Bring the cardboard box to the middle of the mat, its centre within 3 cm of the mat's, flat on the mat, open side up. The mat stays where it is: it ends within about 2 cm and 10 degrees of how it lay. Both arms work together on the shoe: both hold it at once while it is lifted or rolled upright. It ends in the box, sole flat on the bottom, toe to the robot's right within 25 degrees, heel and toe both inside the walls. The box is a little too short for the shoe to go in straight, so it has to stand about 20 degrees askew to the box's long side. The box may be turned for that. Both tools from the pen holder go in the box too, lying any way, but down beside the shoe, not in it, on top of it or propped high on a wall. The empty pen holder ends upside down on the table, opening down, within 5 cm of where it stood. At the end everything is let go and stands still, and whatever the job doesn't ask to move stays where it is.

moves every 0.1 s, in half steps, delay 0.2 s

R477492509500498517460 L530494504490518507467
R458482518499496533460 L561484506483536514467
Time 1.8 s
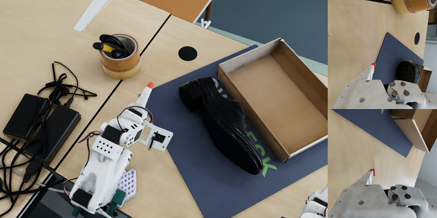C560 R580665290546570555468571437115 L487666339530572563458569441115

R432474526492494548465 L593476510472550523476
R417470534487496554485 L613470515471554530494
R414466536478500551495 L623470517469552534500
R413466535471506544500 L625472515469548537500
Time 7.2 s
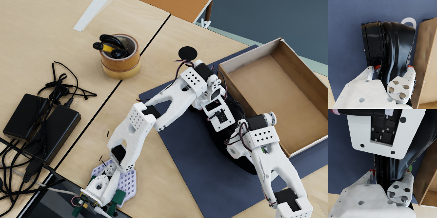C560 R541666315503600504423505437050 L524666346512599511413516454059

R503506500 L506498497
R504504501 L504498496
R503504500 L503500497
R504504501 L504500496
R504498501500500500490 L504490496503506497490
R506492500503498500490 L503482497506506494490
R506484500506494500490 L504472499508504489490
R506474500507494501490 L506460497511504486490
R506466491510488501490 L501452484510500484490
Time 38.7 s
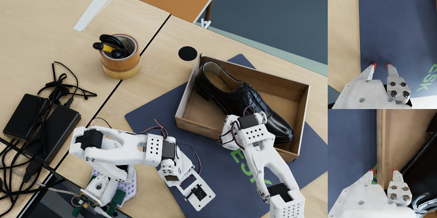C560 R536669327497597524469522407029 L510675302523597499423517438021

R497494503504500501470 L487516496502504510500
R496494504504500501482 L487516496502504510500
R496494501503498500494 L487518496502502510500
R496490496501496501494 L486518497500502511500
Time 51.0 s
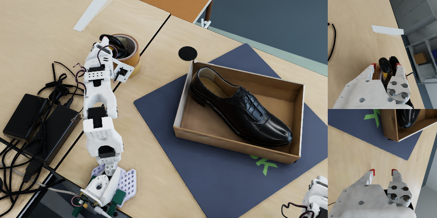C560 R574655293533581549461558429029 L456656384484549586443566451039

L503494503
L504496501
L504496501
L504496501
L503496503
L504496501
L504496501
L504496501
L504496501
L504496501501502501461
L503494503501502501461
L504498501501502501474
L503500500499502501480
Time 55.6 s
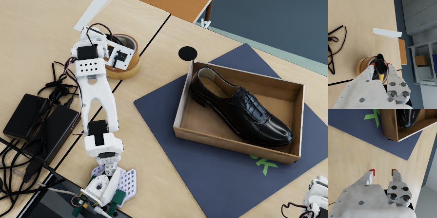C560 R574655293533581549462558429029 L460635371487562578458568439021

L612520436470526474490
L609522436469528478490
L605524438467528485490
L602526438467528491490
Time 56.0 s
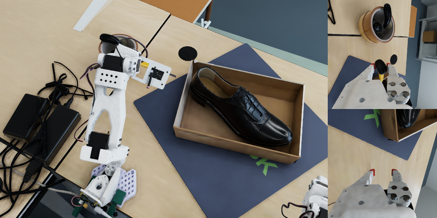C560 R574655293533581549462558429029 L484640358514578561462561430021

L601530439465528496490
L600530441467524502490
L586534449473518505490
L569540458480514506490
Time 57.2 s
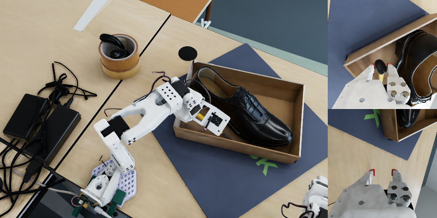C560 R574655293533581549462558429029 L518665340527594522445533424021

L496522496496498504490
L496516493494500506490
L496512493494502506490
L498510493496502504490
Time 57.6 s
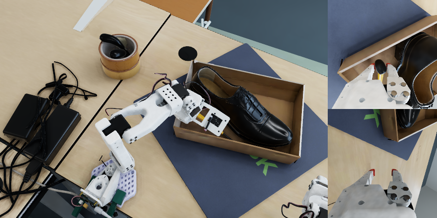C560 R574655293533581549462558429029 L518668341528593523446535423020

L496510493496502504490
L496510493496502504490
L497510492496500504490
L497510492496500504490
L496510493496502504490
L496510493496502504490
L498508493496502504490
L498508493496500504490
L497510492496502504490
L497510492496502504515
L496510493496502504515
L498508493496502504513
L503498497
L501498496
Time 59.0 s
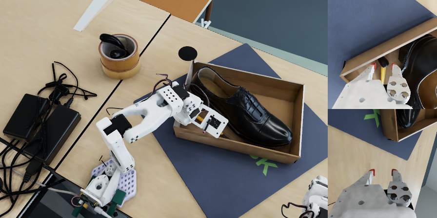C560 R574655293533581549462559429029 L517670341525595521445532422032

L501500496
L503498497
L501488496
L498480493
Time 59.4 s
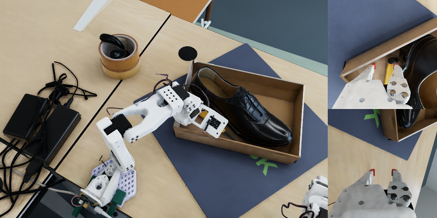C560 R574655293533581549462559429029 L517670341525595521445531422034

L498458493
L498440493
L492426506506494494500
L482426519507488493500
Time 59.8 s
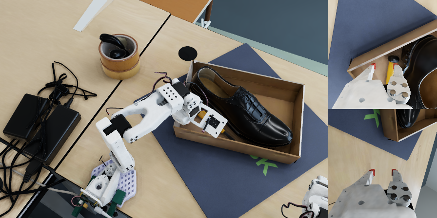C560 R574655293533581549462559429029 L515666339521596518444526421034

L455442549511470489500
L437458570517456486500
L422470583520452488500
L421474587523452491500
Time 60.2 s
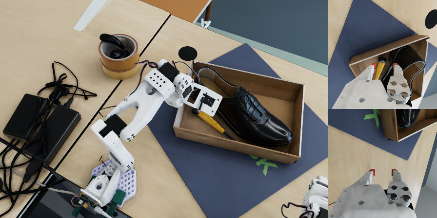C560 R574655293533581549462559429029 L508655347521594526460532414034

L418474593524452493500
L416476592523458494500
L415482590521462498500
L419482589520468500500
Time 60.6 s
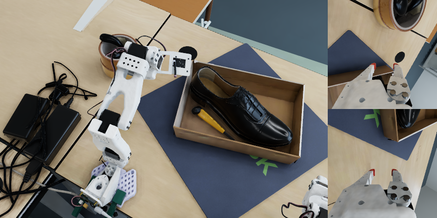C560 R574655293533581549462559429029 L490649366513588546496547412034

L418490573516470501500
L419500552511474503500
L432506529504482504500
L448512513500486503500
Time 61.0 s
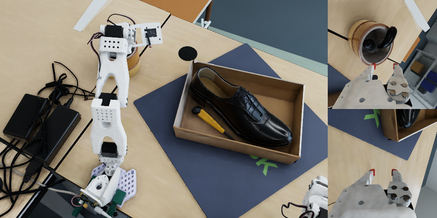C560 R574655293533581549462559429029 L472647383500581559517558421034

L476506505499494501500
L496500501
L504494501
L506498500
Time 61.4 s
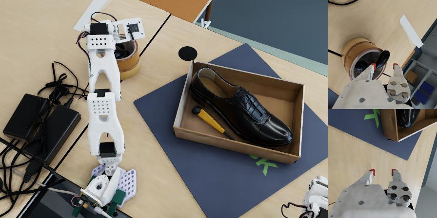C560 R574655293533581549462559429029 L462649386493581559524559423034

L506498500
L504498499
L504498499
L506494500
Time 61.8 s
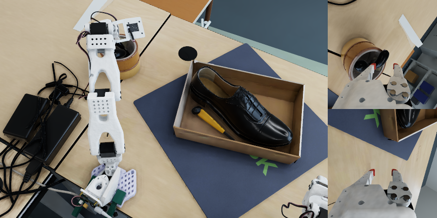C560 R574655293533581549462559429029 L462649386493581559524559423034

L504496501
L504496501
L504498499
L504496499
L506496500
L504504504
L503512508
L503520517
L502528521
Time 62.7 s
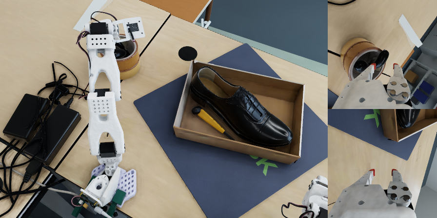C560 R574655293533581549462559429029 L462649386493580559524559423034

L503524517
L503512514
L504504510
L504498504
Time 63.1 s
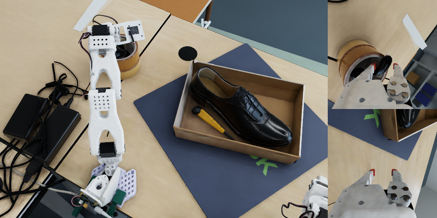C560 R574655293533581549462559429029 L462655389493582557524557422034

L506494503
L506494503
L504496501
L504496501
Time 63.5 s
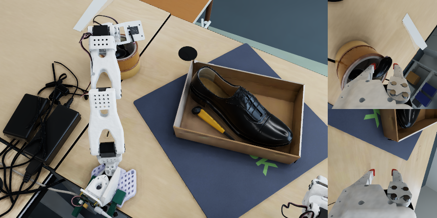C560 R574655293533581549462559429029 L462656390493581558524557422034

L504494501
L506492503
L506494503
L504496501
L506496500
L504496501
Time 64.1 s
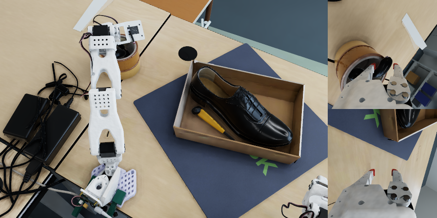C560 R574655293533581549462559429029 L462656390493581558524558422034

L504494501
L504494501
L506494500
L506494500
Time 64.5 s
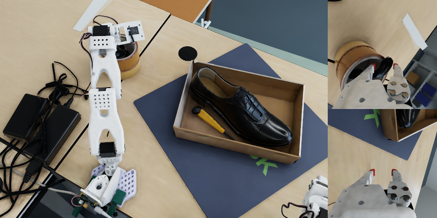C560 R574655293533581549462559429029 L462657390493581558524557422034

L504494501
L506496500
L506494500
L506494500
L504496501
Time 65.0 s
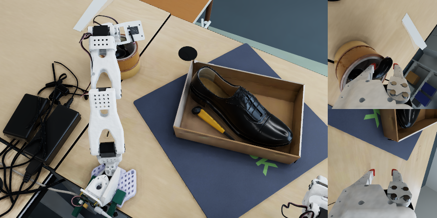C560 R574655293533581549462559429029 L462656391493581558524558422034

L506494500503502500466
L506494500503502500466
L506498500500502500471
L506498500500502500471
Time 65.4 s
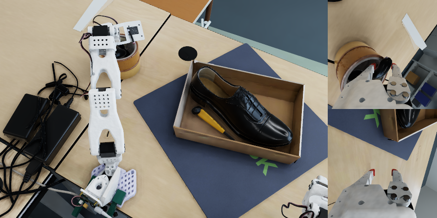C560 R574655293533581549462559429029 L462656390493581558524558422030

L507494501503502500471
L507494501
L507494501
L506486497504502501490
L506476494507502501490
L504464490513502501490
L504450490518502501490
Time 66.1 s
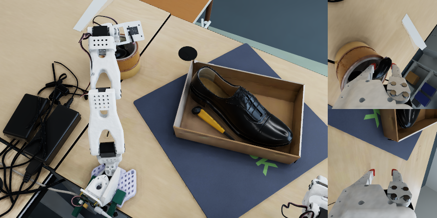C560 R574655293533581549462559429029 L461656390493581558524558422029

L503436486523500503490
L501430484525500502490
L501426479530500504490
L500422475535500504490
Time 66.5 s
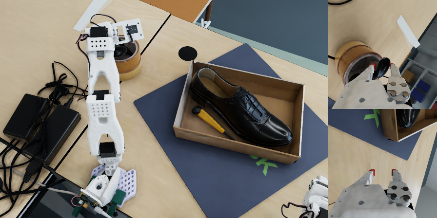C560 R574655293533581549462559429029 L461650387492577564524564427027

L500432477531500502490
L501442482525500502490
L504462490517502503490
L504476496511502503490
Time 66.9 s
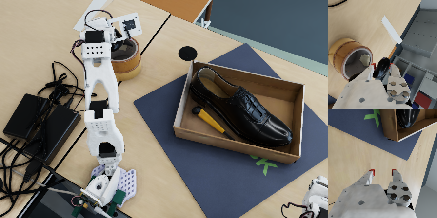C560 R574655293533581549462559429029 L461638383490564576524576439026

L503486497507500501490
L503484497508500500490
L503482497507500501490
L504484499507502501490
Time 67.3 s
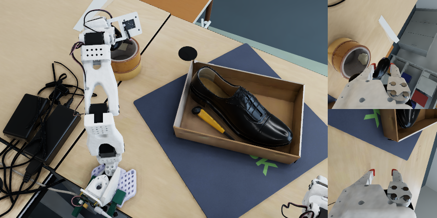C560 R574655293533581549462559429029 L461636382489562578523578442026

L504484499507502501490
L504482499507502501490
L503482500507500501490
L504484499507502501490
L503484497507502501490
L504488499
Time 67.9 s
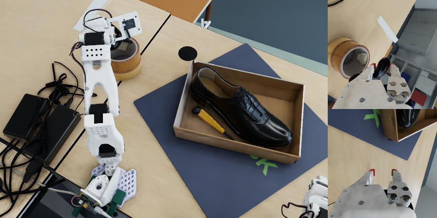C560 R574655293533581549462559429029 L461636382489561579523578443026

L503486500507500501490
L503484497507500501490
L528488483501506496490
L553490465496512490490
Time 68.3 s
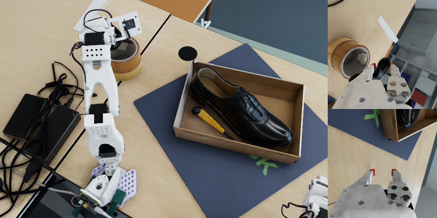C560 R574655293533581549462559429029 L461636382489561578523578442026

L586494447490522487490
L605498435486526483490
L611498429483532483490
L607498431481534485490
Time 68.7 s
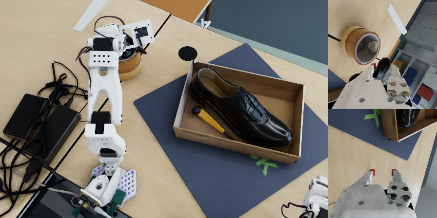C560 R574655293533581549462559429029 L472637374501568573522571434026

L608500429479536488490
L608500429479538490490
L605506432482538493490
L600518435480536497490
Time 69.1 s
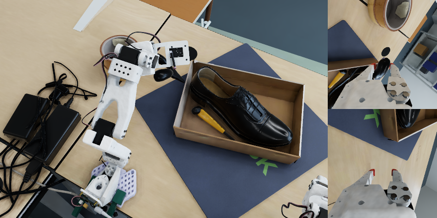C560 R574655293533581549462559429029 L494639360523579557509556418026

L584536442480530500490
L569542452486524500490
L542554471492516500490
L524556481499510499490
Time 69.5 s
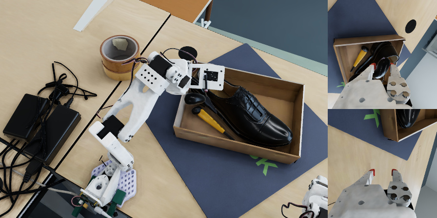C560 R574655293533581549462559429029 L513645348535586537490543410026

L508554489
L507540493503502494490
L501534499
L503530500
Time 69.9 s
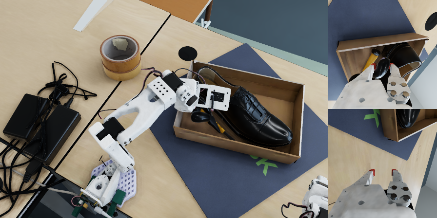C560 R574655293533581549462559429029 L517659345534589531483538409026

L500530506501496499490
L496530510500494500490
L497524509
L494524509500494500490
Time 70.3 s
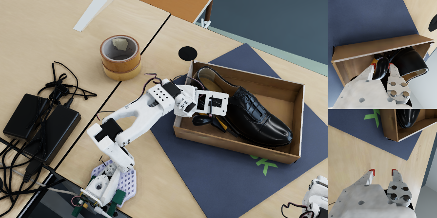C560 R574655293533581549462559429029 L517664346538586534485542410024

L497512506
L497508503
L496506501
L497506500
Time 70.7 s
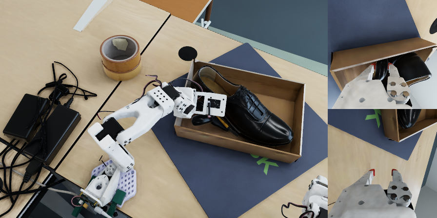C560 R574655293533581549462559429029 L517666347538585536487543411023

L497506500
L499504501
L499506501
L497506500
L497506500
L497506500
L497506503
L499504501
L497506500
L497506500499498501514
L499506501499498501510
L499504501499498501508
L503496500
hold
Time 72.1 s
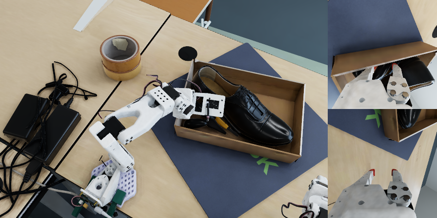C560 R574655293533581549462559429029 L516668347536587534487541410032

hold
L500488497
L497478494
L493462490
L494444492
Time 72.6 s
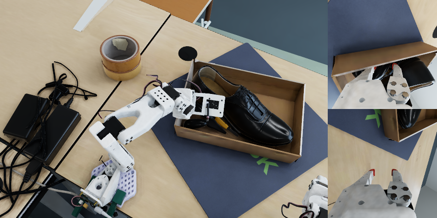C560 R574655293533581549462559429029 L516668347535588534487540409032

L487434502508502497500
L480430509511504500500
L461444532526514508500
L443464550540522516500
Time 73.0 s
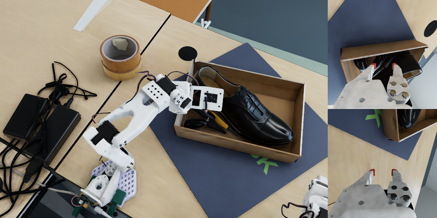C560 R574655293533581549462559429029 L513658346534587535487541410032

L429478559546524525500
L424484563549524533500
L422488566546524542500
L420488568544524549500
